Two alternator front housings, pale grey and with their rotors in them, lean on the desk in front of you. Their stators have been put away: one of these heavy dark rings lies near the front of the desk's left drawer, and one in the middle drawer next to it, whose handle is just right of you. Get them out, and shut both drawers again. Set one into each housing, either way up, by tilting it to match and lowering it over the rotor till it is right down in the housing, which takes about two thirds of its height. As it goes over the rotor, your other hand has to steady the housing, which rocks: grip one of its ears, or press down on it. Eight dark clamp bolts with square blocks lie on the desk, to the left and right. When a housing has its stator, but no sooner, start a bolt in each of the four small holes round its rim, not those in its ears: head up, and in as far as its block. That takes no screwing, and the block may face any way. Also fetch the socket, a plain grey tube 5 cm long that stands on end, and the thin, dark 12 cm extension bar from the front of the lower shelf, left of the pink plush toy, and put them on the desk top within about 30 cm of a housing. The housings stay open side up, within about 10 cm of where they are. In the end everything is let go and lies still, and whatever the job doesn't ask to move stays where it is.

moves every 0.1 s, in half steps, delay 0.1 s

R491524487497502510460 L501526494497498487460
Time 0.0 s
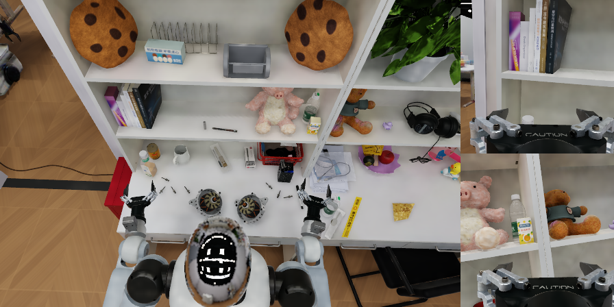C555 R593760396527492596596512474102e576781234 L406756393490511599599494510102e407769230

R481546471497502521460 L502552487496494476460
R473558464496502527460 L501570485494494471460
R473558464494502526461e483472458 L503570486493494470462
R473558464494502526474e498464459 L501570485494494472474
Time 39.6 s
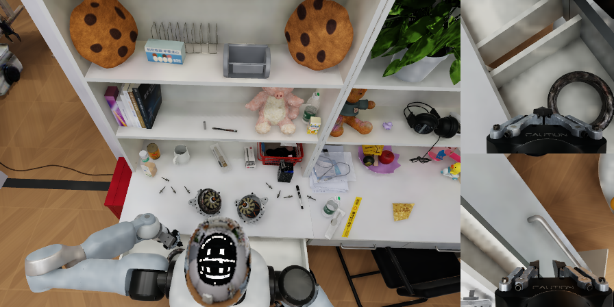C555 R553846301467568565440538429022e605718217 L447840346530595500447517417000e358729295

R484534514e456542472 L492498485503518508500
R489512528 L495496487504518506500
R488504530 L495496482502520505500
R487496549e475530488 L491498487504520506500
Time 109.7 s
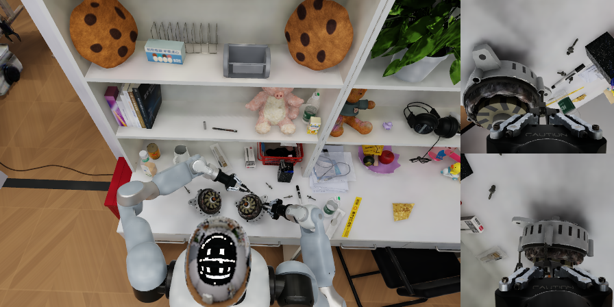C555 R539804389447572545473536411011e592788269 L526814409588544480540454579010e406745361

L496502503
R499502497497502501490 L496502505
R498502495496502500490 L493502505
R498504495496502500490 L493504505499498502491
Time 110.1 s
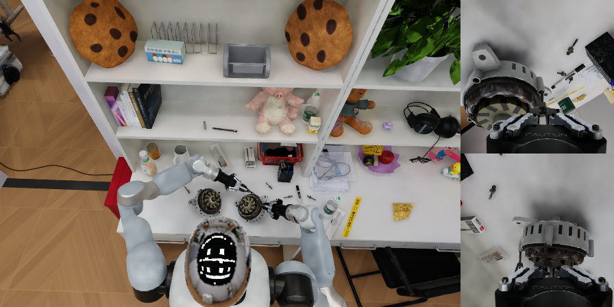C555 R539804389448572546472536411011e592788269 L526814409588543480541454579010e406745361

R498504495 L494506508
R498506495 L495506506
R500508496 L496508507
R500510496 L497510505
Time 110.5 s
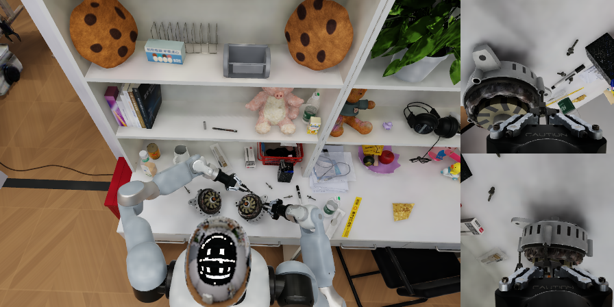C555 R540804389448572545471535411011e592788269 L526814410588544480540455579010e406745362

R502510496 L498512504
R504514497 L502514501498500504491
R505516498 L504518500
R500508500 L504514497498500504491
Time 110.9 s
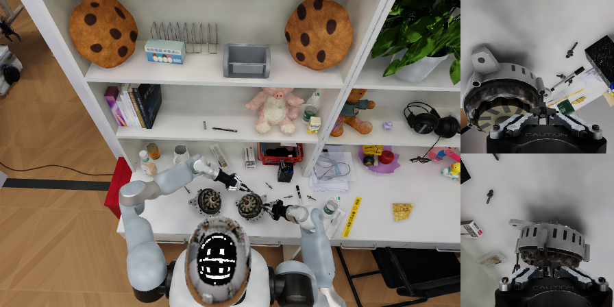C555 R541806388448573545471534411011e592788269 L527816410587544480541455580010e407745362

R500504500 L497508501
R502508501 L496502505
R502506501 L495502506
R501504503501498503490 L495502506
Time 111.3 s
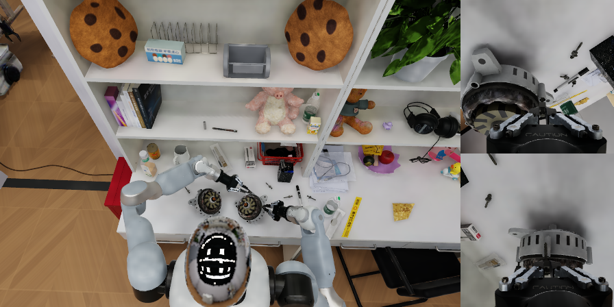C555 R542808388449573545471534411011e592788268 L528817409587545479541456580010e408746362

R501504503e485508495 L494500508
R502504501e484508497 L494500508
L494500508
L496500509
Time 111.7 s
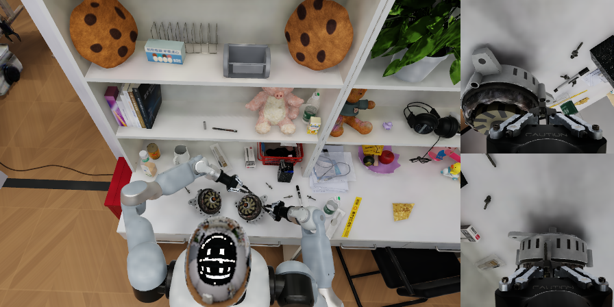C555 R542809389448573544472534410011e590789268 L528817409587545479542456580010e408746362

L496500509
L494500508
L494500508
L494500508
L494500508
L494500508
R497498501502500501514 L494500508501498503514
R497498501502500501509 L494500508501498503510
R498500499500500500507 L496498505500500500507
L502500496
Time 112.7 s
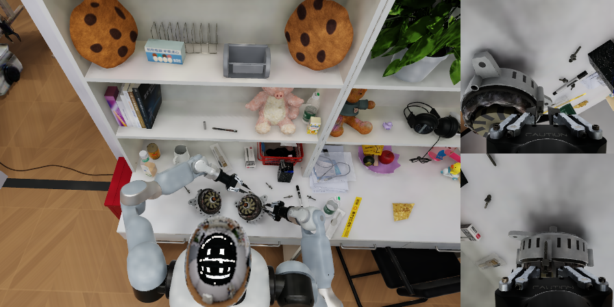C555 R542809389447572545471535411019e590789267 L526817411587546481541457580019e408745362

L504500495
L505498494
L504498495
hold
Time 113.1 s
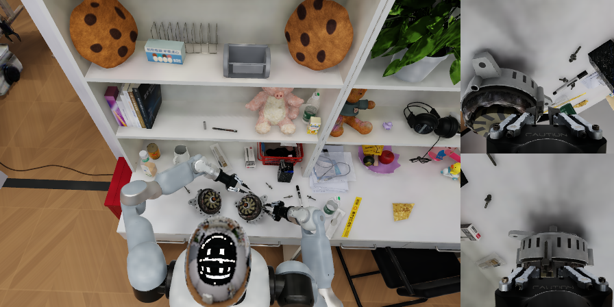C555 R542809389447572545471535411019e590789267 L526817411587546480541457580019e408745362

R499478493 L483478498
R499458484 L462458501
R511464505499496488500 L443460517509496509500
R523482529494494479500 L439474524514496518500
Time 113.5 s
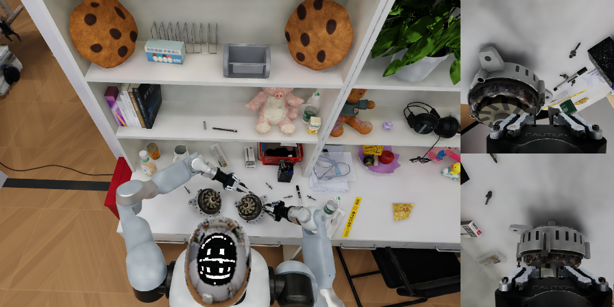C555 R542804387448573544472534410019e592788269 L521813411586547481542457580019e404742361

R525496544494494477500 L442482523515498523500
R526510546493494479500e563460580 L439492528516498526500
R527514545491494478500e563452580 L438492527516498526500
R533516545490494475500 L437494529518496527500
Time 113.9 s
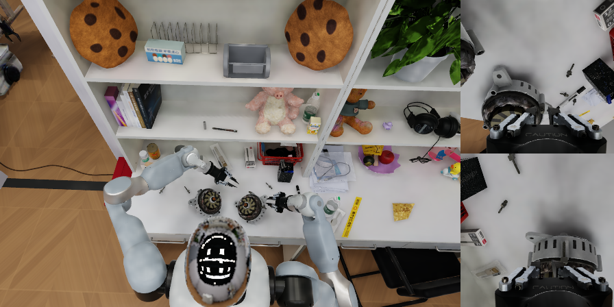C555 R547804395459583538481534408019e602782284 L509810417577563489547456576019e397733360

R527514545491492478500 L437494529518496527500
R528516547491494478500e534452577 L437494525516498526500e483430498
R531516546491494478500e534444577 L434498521517498528500e485424499
R532516544490494475500 L428504520518496531500
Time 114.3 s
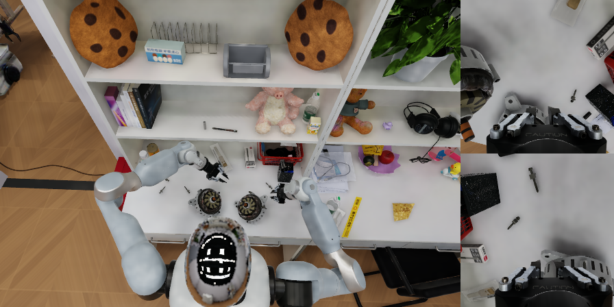C555 R552807404471591531491530405019e609774300 L495808423563578500554456572019e393723359

R532516540491494473500 L430506510517496528500
R531514537490494475500 L432506507518498527500e486442488
R538518527489494472500e527422567 L432510502517498528500e495420493
R539518521490492471500 L428514498518498531500
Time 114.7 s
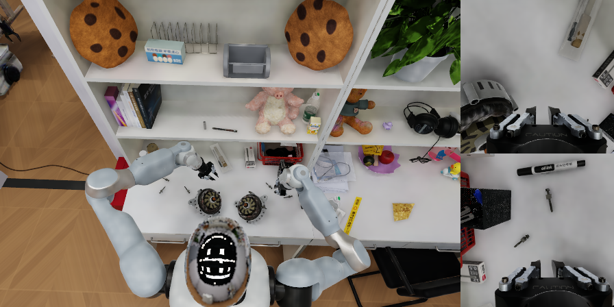C555 R557810412487596524501524403019e613763315 L481809426545588513561459568019e390711357

R538516514490492471500 L432518489519498529500
R536516509489494472500e508426555 L435520483517498528500
R538516503487494471500 L433524478515498529500e535414502
R541516502488492470500 L433524478515498529500e543424503
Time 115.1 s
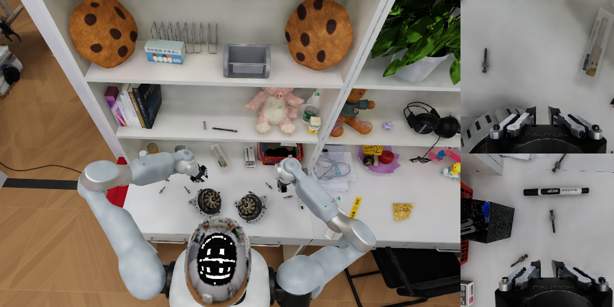C555 R563814415506598516510516402019e616748327 L467811425526593526567463565019e393694357

R535516502490492471500 L432526475515498529500
R533516501490494471500 L435526475515498528500
R534520499489494472500 L438526472514498525500e550458511
R536520500489494472500 L440524473514500525500e553464515
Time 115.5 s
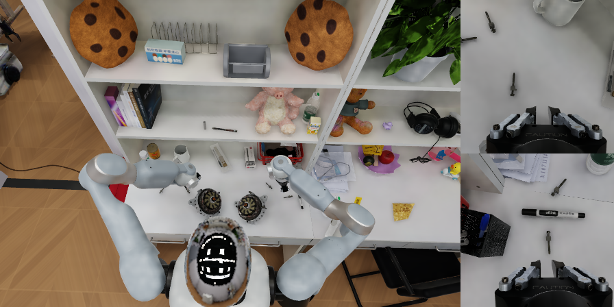C555 R570818415525596510517506402019e614736336 L454815422506592538571469563019e401683358

R525514499493496483500 L460516482507500517500
R517518502496498489500 L475522488504500511500
R517526502497498492500 L474526498506498510500e546496520
R512530499497498492500 L474534489504500511500e557494524
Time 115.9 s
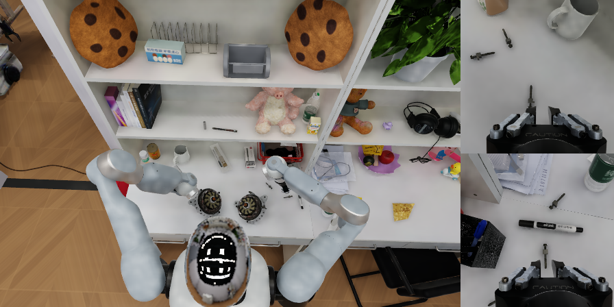C555 R574822415536593507520499402019e611731342 L446819419496590544574473562019e408680360

R510520498 L480518495503502508500
R504518500 L490518497
R504518500 L496520503e540498513
R503518499e496498505 L497520505e553494515
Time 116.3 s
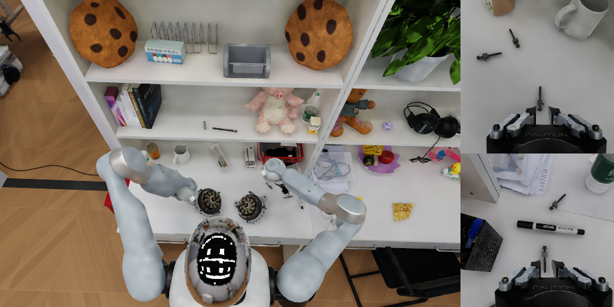C555 R575826415538592506521498402019e609733343 L444824418493589545575475561019e415680363

R503514499e496496505 L494512508
R504510502 L494512508
R504512502 L498516504e537502511
R503514499 L498514504e544498510
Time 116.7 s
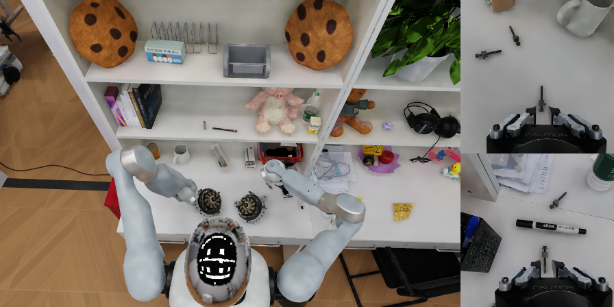C555 R576829415538592506521498402019e609733343 L443827418492589545575475561019e421680365

R501512498 L495508506
R501506498 L495502506
hold
hold
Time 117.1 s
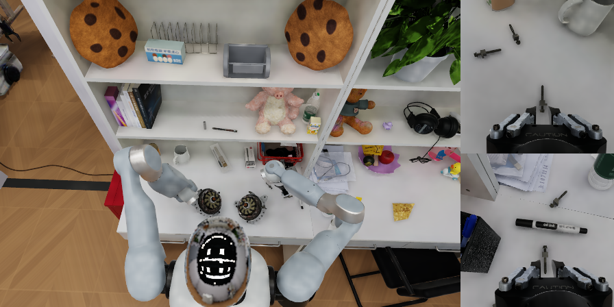C555 R576830415538592506521498402019e609734343 L443829419492589546575475561019e426680367

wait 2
R504508500498500499507 L498506504502500501507
R506512501498500499507 L497510505502500501507
R504512500500500500505 L498512504499500502505
R504510500 L498510508e517506506
R504512500 L498512508
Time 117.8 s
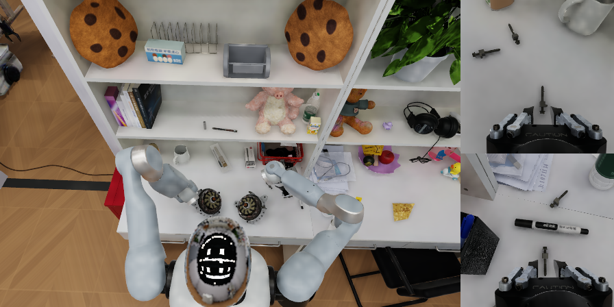C555 R577832415539592506521497402026e609734343 L443830420492588546576476561025e427681368

R506510501 L496510507
R506510501 L497512505
R506512501 L499512506501502498500
R504512500 L499512506
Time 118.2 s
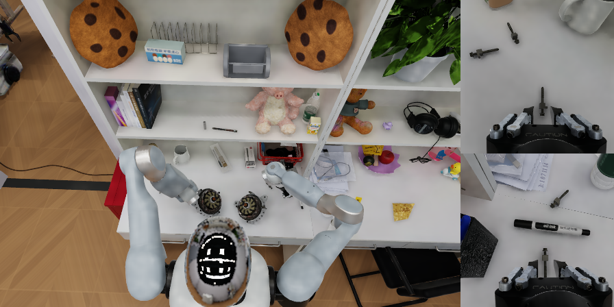C555 R578834415539592506521498402026e609735343 L443833421492588546576476561025e429683369

R504512500 L495512506
R504512502 L495512506
R504510500 L495510506e509506504
R504510500 L497510505e511506505
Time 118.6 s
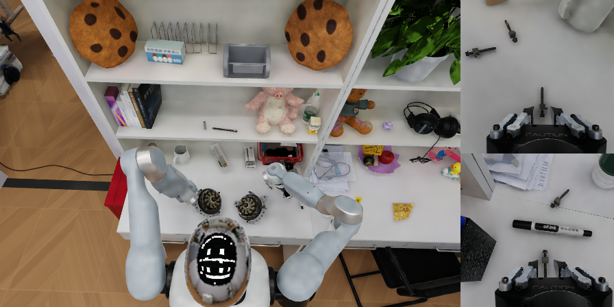C555 R579836415539592506521498402026e608736343 L442835422493588546576475560025e429685369

R506512501 L499510506
R504510500 L498508504
R503510499e498516495 L498508504500502500500
R502510501e498516495 L501508503
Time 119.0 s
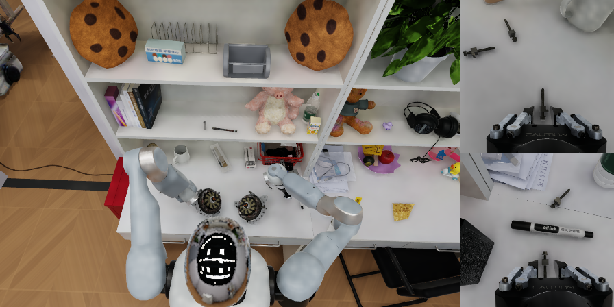C555 R580838415539592506521497402026e608737342 L442837423493588546576475560025e430687370

R499510502 L501510503
R498506504 L501510503
R500500500 L500500500
R500500500 L500500500
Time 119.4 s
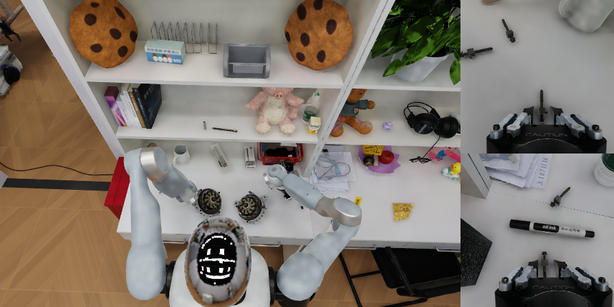C555 R580840415539592506521497402026e608739342 L442838424493588547576475559025e430688371

hold
hold
hold
R496502503 L498500499500500500474
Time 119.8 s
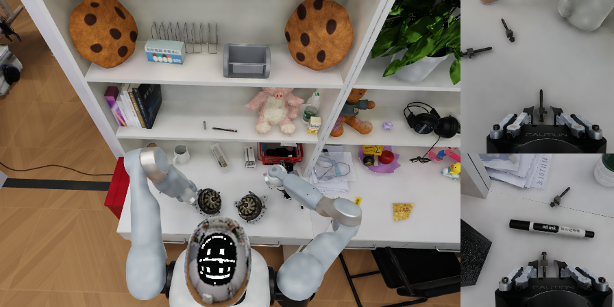C555 R580840415539592506521497402026e608739342 L442838424493588546576475559025e430688371

R496502505 L498500499500500500474
R496506503 L500500500502500501485
R497508501 L500500500502500501487
R500500500 L500500500500500500487
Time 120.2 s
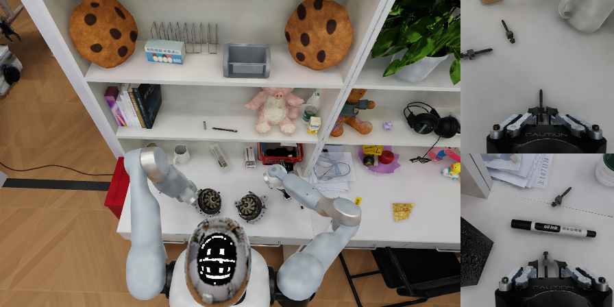C555 R580840416539592506521498402026e608739342 L442838424493588547576475559013e430688371

L500500500500500500487
R500498500
hold
R500500500500500500474
R500500500500500500474
R500500500500500500484
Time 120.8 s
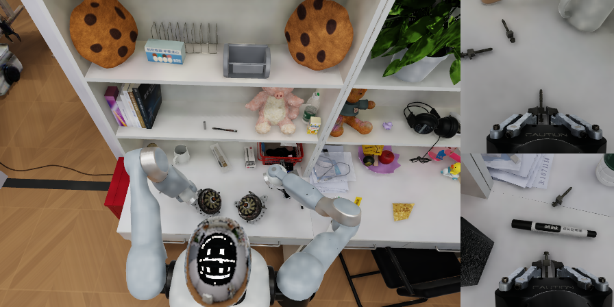C555 R580840416539592506521498402013e608739342 L442838424493588547576475559013e430687371

R500500500500500500490
R500500500500500500490
R500500500500500500490
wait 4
R500478500 L501470498
R500456500 L503438499
R500446491501504503490 L512420488495494488490
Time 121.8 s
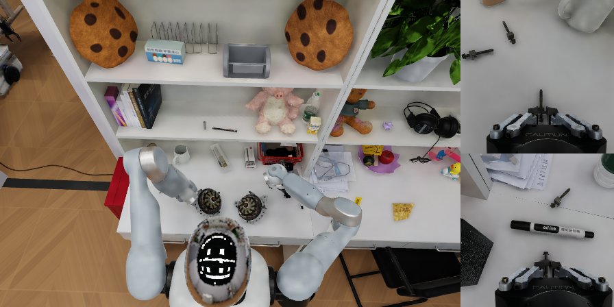C555 R580838415539592505521497402010e609738341 L442834424492588547577475559013e429684369

R500448482502506505490 L520420472490486480490
R502466468503510508490 L523428467489484477490
R503484457502512510490 L531438464488484474490
R505496449499512511490 L529442463486482473490
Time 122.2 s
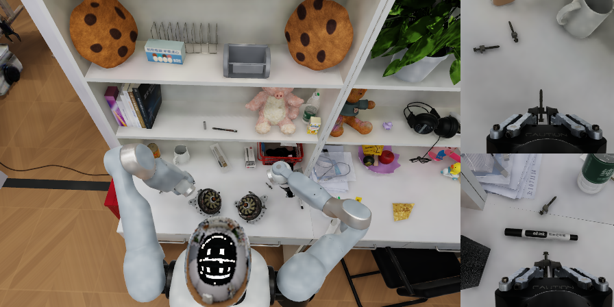C555 R581830410535593504515499401010e614734337 L446820418501592540567470568013e421671361

R502498450499514511490 L530440466488484474490
R504496451501514512490 L530440466488484474490
R504496451501512512490e531512446 L531442464488484474490
R505496449501514512490e527514444 L534448463486482473490
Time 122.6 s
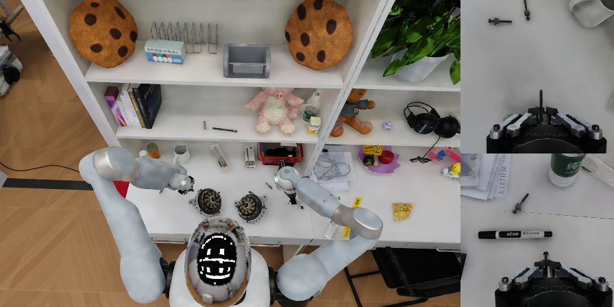C555 R583829400528596500505499400010e620734328 L451809410514594532552466579013e410664351

R501498449501514512490 L536454458485482471490
R504496451501514512490 L536466458486480469490
R504496451501514512490 L537476456485480468490
R506496452501514512490 L536488453484480470490
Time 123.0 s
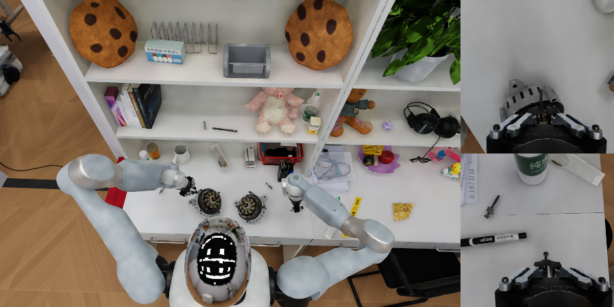C555 R584829390520598498494499400010e626735317 L458802401529592525532466588013e398664343

R504496451501514512490e519512438 L536494458484480470490
R506496452502514510490e516514436 L538500454485480468490e440546477
R504498451502514510490 L535506455485480468490e440550477
R503498470499508506490 L523504471491490482490
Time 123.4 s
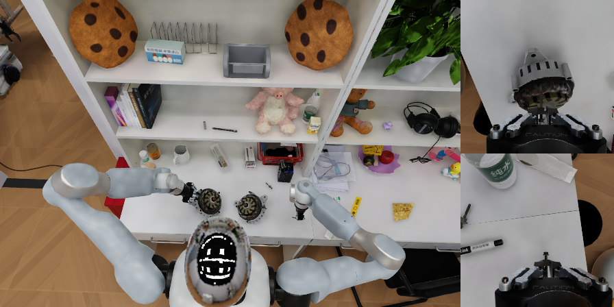C555 R586828380512599497484499401011e630735306 L465802392546586520511472595013e387670338

R503510484498504504490 L518504478492490485490
R499518488501504503490e500524478 L523502476492488480490
R503520486501504503490e499524475 L521506470489488481490
R498512490 L513502482493492488490
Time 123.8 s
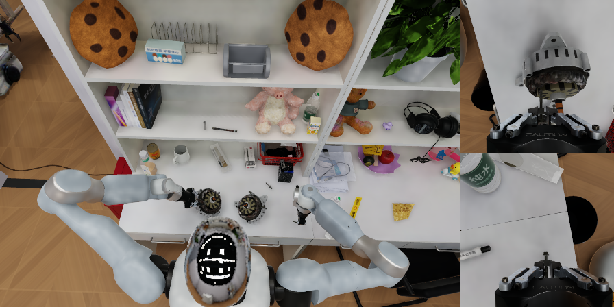C555 R587831375509599496480498402011e631736301 L470804386555581519500478597013e381676336

R499510497 L504508493497496492490
R499512502 L497514496
R499512502e493528492 L493516496499498497490
R499512502e492534489 L495512502499496497490
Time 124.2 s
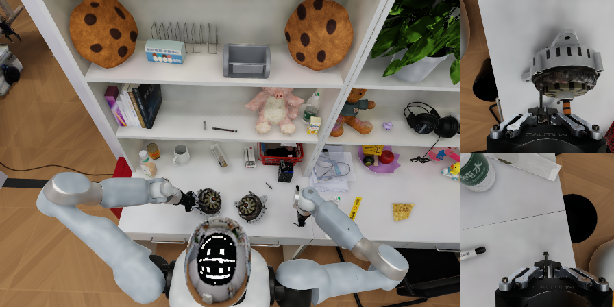C555 R587833375509600496480498402011e630739299 L470806383559579518497480598013e379679336

R497512501 L495514502497496496490
R501512503 L495514502
R501510503 L495510502499498497490
R501504503 L496504503e489512495
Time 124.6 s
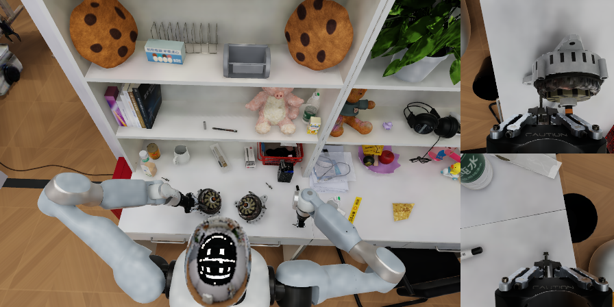C555 R587836374508600496480498402011e629743298 L470809383560578518495482598013e379681336

Re496514494 L496500503
Re496514494 L498498504
L500498504
L500498504
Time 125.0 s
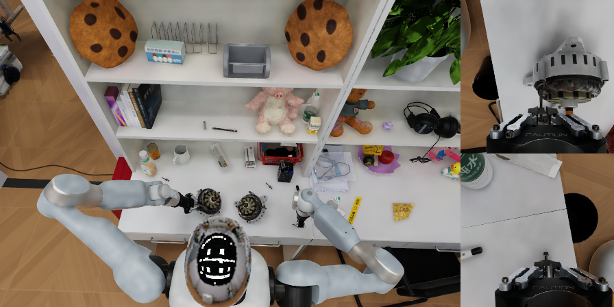C555 R586836375508600496480498402011e629744297 L469809383560578518494482598013e378682336

hold
hold
hold
hold
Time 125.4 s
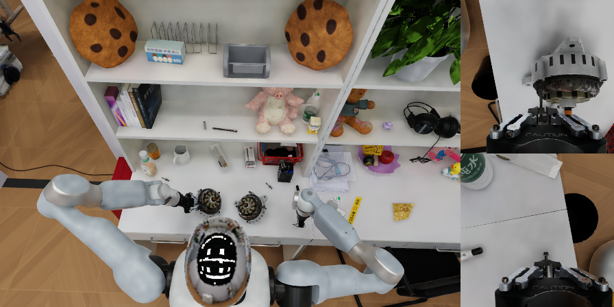C555 R587836375508600496480498402011e629744297 L469809383560578518494482598013e378682336

hold
R500502500 L497504501
R500504500 L495510502
R500506500 L493512501
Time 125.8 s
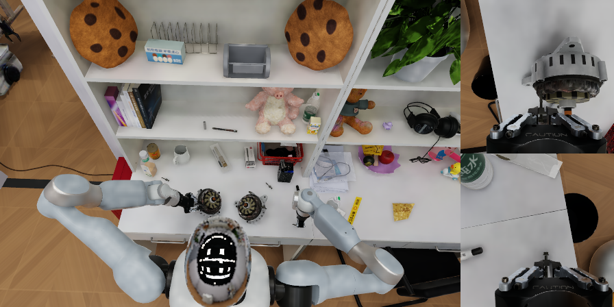C555 R587836375508600496480498402011e629745297 L469810384560578518494482598013e378683336

R499506502 L493512501
R500506500e493520492 L490514502
R500504500e494522490 L493510501
R498504499 L495508502
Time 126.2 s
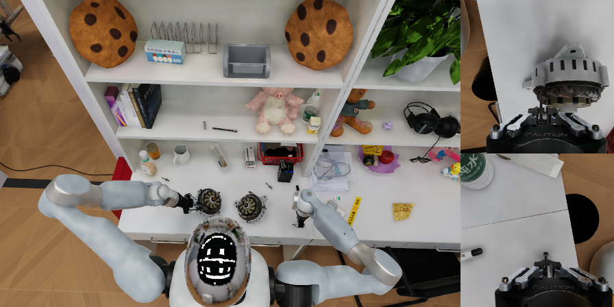C555 R587837375509600496480498402011e628747297 L468812384560578518494482598013e377684336

R502504501 L495506502
R500504500 L495508502
R499504502 L493508501
R499504502 L492512503
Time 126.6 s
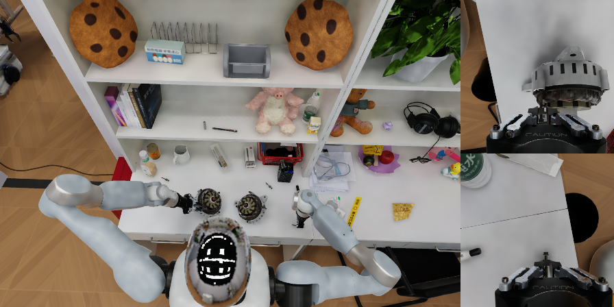C555 R587838375508600496480498402011e627748296 L467813384560578518494482598013e377684337

R500506500 L492514503
R501504498e495514493 L493510501
R501504498e495514493 L493510501
R497504501 L492512503
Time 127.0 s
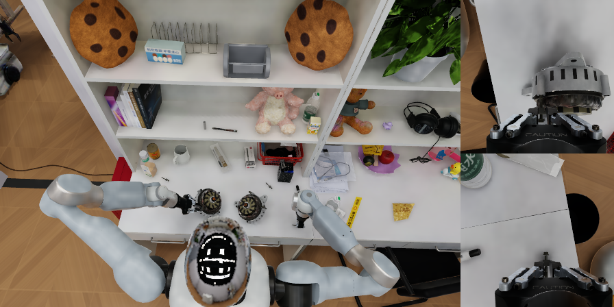C555 R587839375509600496480498402011e627749296 L466815384560578518494482598013e377685337

L492512503
R500502500 L492510503498498499490
R500504500 L492512503
L493512501
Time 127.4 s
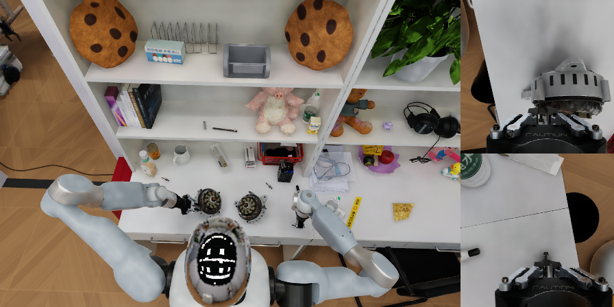C555 R587839375508600496480498402011e627750295 L465817385561577518494482598013e377686338

R500504500 L496506500
R500506500
R500500500 L500500500
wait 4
R500500500500500500516 L500500500500500500514
R500500500500500500516 L500500500500500500508
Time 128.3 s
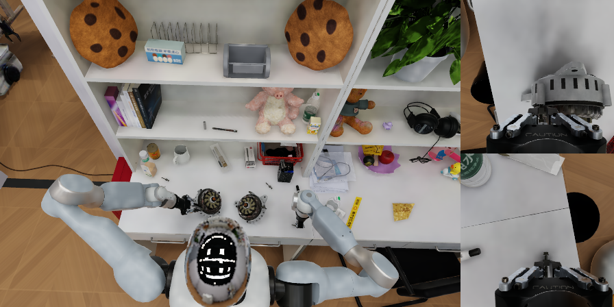C555 R587839375508600497480498402011e627750295 L464818385561577518493483598014e377687338

R500500500500500500513 L501500498500500500505
hold
hold
hold
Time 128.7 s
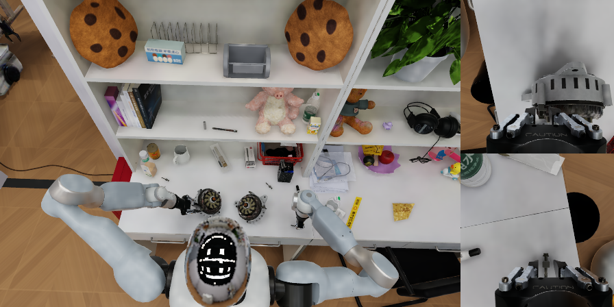C555 R587839375508600497480498402025e627750296 L464818385561577518493483598021e377687338

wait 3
R499478502 L497470501501502503500
R497456501 L496440500500502504500
R481448506509500509500 L480452523502504519500
R468452511514500516500 L462480541504508533500
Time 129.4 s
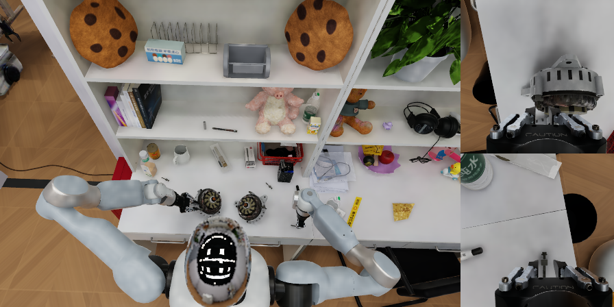C555 R586834375507600497480498402025e627749295 L463811385557580517495482598020e378682336

R465460507514500516500 L456490554506510538500
R461462507516500517500e499510457 L455492560507508537500
R461464507516500517500e494520453 L456496558507508537500e557466534
R458466508517502520500 L456496558506510538500
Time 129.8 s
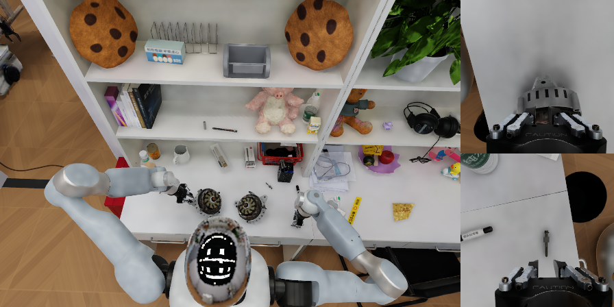C555 R579825377495600508479506402025e629747288 L453809395535592517506480598020e389672341

R458464508517502520500 L458500559506510538500
R462464506515500519500 L456504558506510538500
R458464508515500519500e469558454 L455510556504508538500
R459464507515502519500e466558456 L455512556505508536500
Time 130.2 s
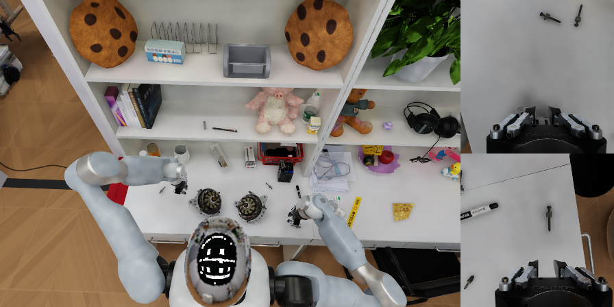C555 R571818378482596519477514404025e626753279 L443809406509598519519480596020e403667349

R458464508517502520500 L455516556505510536500
R460464509517502520500 L453518555504508538500
R461464507515502519500e449566464 L456524554504508538500
R459462507515502519500e438572467 L458526553505508536500
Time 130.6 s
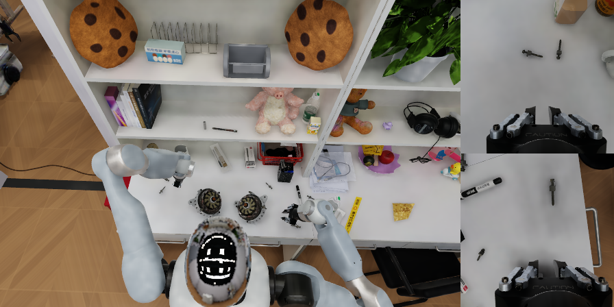C555 R563811379469590530474522406025e619763271 L434811417484596522530483594020e419669358

R458462508517502520500 L455530551505508536500e558548542
R460462509517502520500 L457530552505508536500e551556541
R461464507515502519500e433560478 L463532549504506533500
R462464508515502519500e424564483 L464528551504508533500
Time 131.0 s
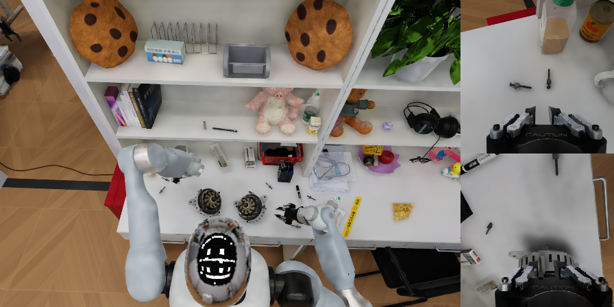C555 R555804381458581540469528409025e608774265 L425816428461588527539489592020e432677366

R476476508510502512500 L473518532501504521500
R487496509505500507500 L480522523502502514500e503544517
R485506513506500505500e461528499 L479526525503502513500e494550517
R484512510504502506500e454532498 L486536515500502509500
